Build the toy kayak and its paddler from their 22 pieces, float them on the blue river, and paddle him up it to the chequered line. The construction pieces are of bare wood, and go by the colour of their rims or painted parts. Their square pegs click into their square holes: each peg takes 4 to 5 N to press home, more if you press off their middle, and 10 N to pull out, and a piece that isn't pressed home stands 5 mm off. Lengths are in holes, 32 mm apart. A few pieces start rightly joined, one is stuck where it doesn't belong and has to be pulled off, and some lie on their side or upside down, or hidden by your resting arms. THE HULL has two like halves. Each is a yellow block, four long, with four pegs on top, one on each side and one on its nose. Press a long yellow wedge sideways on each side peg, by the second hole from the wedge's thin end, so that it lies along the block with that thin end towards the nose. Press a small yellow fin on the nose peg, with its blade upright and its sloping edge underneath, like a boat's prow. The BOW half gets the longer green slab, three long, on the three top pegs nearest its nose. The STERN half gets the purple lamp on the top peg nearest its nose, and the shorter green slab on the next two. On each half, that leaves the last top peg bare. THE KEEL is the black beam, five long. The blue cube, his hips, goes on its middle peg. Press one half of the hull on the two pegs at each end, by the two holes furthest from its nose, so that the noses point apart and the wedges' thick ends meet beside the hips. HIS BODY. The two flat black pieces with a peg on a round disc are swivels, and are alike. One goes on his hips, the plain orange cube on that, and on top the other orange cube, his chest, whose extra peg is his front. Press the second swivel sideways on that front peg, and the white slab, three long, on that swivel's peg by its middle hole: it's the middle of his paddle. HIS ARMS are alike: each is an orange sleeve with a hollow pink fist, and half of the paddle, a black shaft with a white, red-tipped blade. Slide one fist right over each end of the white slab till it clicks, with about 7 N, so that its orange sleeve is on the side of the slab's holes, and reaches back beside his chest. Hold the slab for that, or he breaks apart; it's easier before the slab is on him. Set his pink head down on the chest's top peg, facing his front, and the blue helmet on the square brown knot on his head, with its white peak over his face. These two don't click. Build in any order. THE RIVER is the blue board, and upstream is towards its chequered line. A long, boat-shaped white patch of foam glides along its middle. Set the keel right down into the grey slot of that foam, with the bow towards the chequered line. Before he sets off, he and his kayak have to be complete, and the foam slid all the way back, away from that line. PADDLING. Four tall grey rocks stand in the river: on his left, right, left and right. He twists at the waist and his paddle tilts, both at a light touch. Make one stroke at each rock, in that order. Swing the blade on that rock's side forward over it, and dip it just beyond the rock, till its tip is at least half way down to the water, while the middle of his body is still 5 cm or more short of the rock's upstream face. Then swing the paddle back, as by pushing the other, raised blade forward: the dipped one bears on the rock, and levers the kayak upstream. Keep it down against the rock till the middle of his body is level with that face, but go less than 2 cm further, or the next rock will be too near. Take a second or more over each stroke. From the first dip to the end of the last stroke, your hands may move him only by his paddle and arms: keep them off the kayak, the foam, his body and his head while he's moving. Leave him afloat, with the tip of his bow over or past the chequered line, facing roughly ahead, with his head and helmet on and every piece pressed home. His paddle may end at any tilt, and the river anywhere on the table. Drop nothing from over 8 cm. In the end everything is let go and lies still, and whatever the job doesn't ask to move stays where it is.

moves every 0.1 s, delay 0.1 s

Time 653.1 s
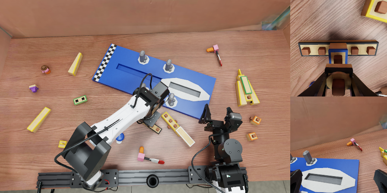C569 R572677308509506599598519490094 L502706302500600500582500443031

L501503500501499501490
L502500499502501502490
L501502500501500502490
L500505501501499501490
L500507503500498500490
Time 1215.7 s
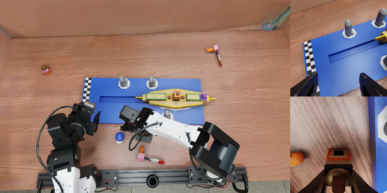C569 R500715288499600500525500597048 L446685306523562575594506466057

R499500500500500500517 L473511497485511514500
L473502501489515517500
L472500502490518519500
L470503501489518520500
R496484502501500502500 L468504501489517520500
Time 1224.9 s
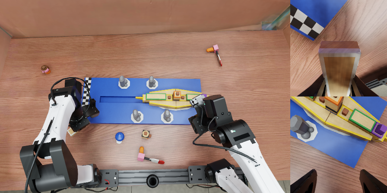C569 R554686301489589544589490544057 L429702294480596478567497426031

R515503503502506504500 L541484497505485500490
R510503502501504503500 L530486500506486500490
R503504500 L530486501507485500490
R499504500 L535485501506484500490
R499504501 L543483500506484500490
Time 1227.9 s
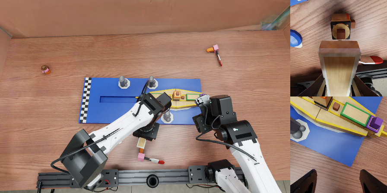C569 R558689302489590543591492540057 L498699281491596475596502473031

L499508504500496501490
L499508504501496502490
L499506504501496502490
L498503503501496501490
L498501503500497501490
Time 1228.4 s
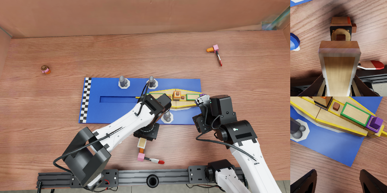C569 R558689302489590543591492540057 L498702281491596474597502475031

L498500503
L499499503
L500499504
L500499504
L500499504
L500499504
L500499504
L500499504
L500499504
L500499504
L500499504
L500499504
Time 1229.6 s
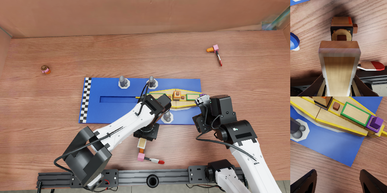C569 R558689302489590543591492540057 L498703281491596474597503476031

L501499503
L501498502
L502498502
L502498502
L502498502
L502499502
L501499502
L501499501
L501499501
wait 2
L505501508501499499490
L508503515501499498490
L507506515
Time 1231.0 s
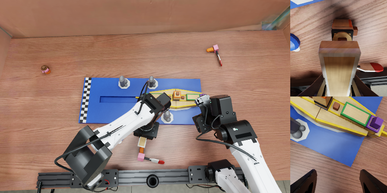C569 R558689302489590543591492540057 L499703284492596475598502478031

L505509512500499499490
L507503507500500497490
L510497506500501495490
L507497503500501496490
L503502500500501498490
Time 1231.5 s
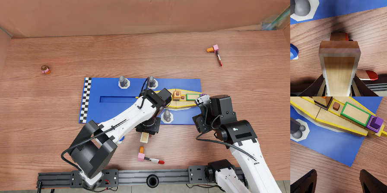C569 R558689302489590543591492540057 L502704288495597476598500480031

L498506497499502500490
L496508495498502501490
L493510493497502503490
L492509493497502503490
L493508494497502502490
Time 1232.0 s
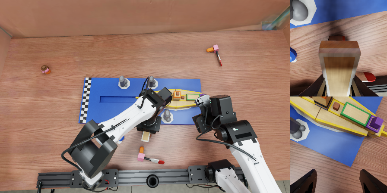C569 R558689302489590543591492540057 L502705288495597476598501480031

L495506494498502501490
L495505495
L494505494498502502490
L495505494498502502490
L495505494498502501490
L495504494498502501490
L495504494498502501490
L495504494498502501490
L495504495498502501490
L495504495498502502490
L495504495498502502490
L495504495
L496504495
L496504495
L496504495
L496504495
L496504495
L496504495
L496504495
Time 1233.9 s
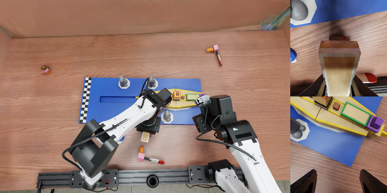C569 R558689302489590543591492540057 L501706288494597475598501480031

L497502496
L499501498
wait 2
L501501498499501499490
L502500496498500498490
L501503497499500499490
L499505498
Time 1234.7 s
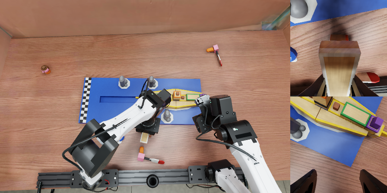C569 R558689302489590543591492540057 L500707287493596474598501479031

L498506498499501500490
L498504498
L499503499
hold
hold
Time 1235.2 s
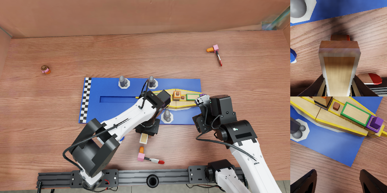C569 R558689302489590543591492540057 L500709287493596474598501478031

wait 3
L500502500
L500503500500500501490
L500503500
L499503499499500501490
L499503499
L499504499499500501490
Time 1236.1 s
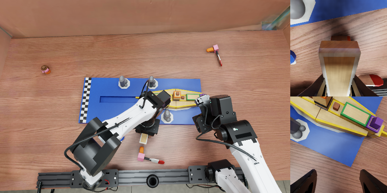C569 R558689302489590543591492540057 L500709287492596473598502478031

L499505499498500502490
L498506498498500502490
L498508498498500503490
L498510498497500503490
L497511497497500504490
L497512497497500504490
L497513497497500504490
L496515497497500504490
L495518497498500504490
L493521497499500504490
L492524496499500504490
L492524497499500505490
L491526497498500506490
L491526497498500507490
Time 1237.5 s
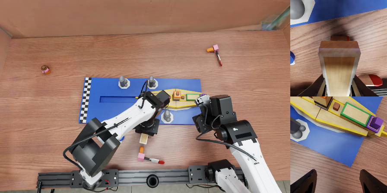C569 R558689302489590543591492540057 L500709287494596473598500479031

L491526497498500507490
L491526497498501507490
L491526497498501507490
L497517499499500503490
L502508500501500500490
L502508500
L500510499
L500510499
L500510499
L499510499
L499510499
L499510499
L499510499
L500504500
L501498501501500501490
L503493502
L504487503502500500490
L506485505503500499490
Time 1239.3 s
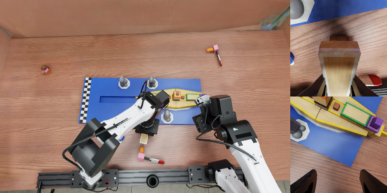C569 R558689302489590543591492540057 L500709286494596473598500479031

L507483506504500498490
L508486503504501498490
L509488500504503498490
L507491501503502499490
L504494502
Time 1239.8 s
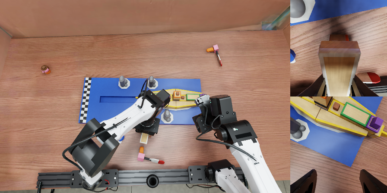C569 R558689302489590543591492540057 L501708286494596473598500479031

L502496502502500500490
L501499502
L500501502501500501490
L499502501
hold
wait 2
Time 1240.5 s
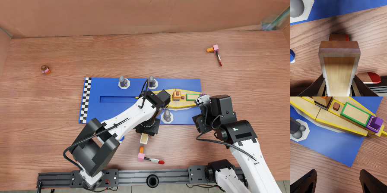C569 R558689302489590543591492540057 L500708286494596473598500478031

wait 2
L499502500
L499503500500500502490
L499503500
L500503500
L500503500
L500503499499500501490
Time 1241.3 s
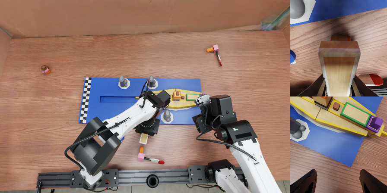C569 R558689302489590543591492540057 L500709286492596473598502478031

L499504499
L499506499498500502490
L498508498498500503490
L498509498497500503490
L498510498497500504490
L498511497497500504490
L497512497497500504490
L496515497498500504490
L495517497499500504490
L494520497499500504490
L492523497500500504490
L492524498500500505490
L492526498499500506490
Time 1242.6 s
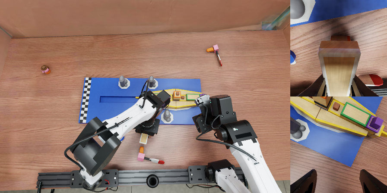C569 R558689302489590543591492540057 L500709286493596473598501478031

L492526498499500507490
L492526498499500507490
L491526498499500507490
L491526498499500507490
L496517500500500504490
L501507502501499500490
L501508502
L500510500
L500510500
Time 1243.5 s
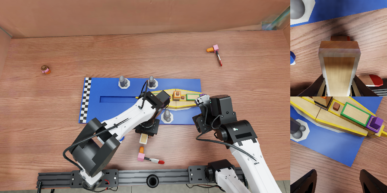C569 R558689302489590543591492540057 L500709286493596474598501478031

L500510500
L500510500
L500510500
L500510500
L500510500
L501502501
L503494502501500500490
L505487504502500499490
L507479506503499498490
L509481504503501498490
L511485501504502497490
L507492501503501498490
L504495501502500499490
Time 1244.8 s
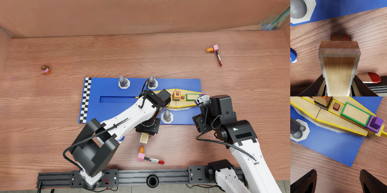C569 R558689302489590543591492540057 L501707287493596474597501477031

L502497502
L500500501501499500490
L499502500500498500490
L498504499
L499502500
L499500500
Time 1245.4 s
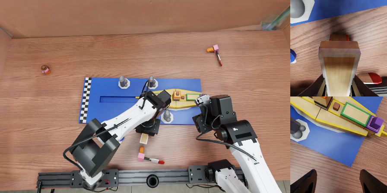C569 R558689302489590543591492540057 L500708286493596474597501477031

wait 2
L499500500499499501490
L499501500
L500503501
L501502502
L500503501499499501490
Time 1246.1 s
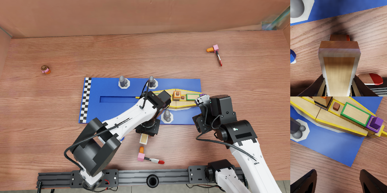C569 R558689302489590543591492540057 L500709286492596473597502477031

L499503501
L500503501
L500504501499499501490
L499505500498499502490
L498507499498499503490
L498509500497499503490
L498510500497499503490
L498511499497499503490
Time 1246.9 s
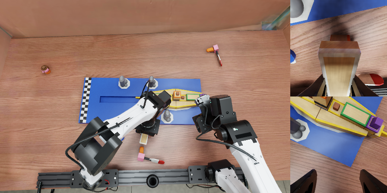C569 R558689302489590543591492540057 L500709286491596472597503477031

L497512498497499504490
L496514498497499504490
L495517499498498504490
L494520499499498504490
L492523499499498504490
L491525499499498505490
L491526500499499505490
L491526500499499506490
